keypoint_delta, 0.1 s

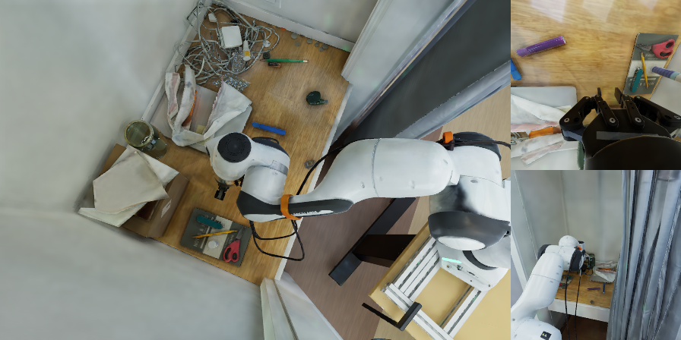R -96 999 157, -16 99 -6, -32 -11 -94, 36. Camera 1102, 0 98 20, 100 0 0

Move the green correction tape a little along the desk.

R528477516498499495503500503
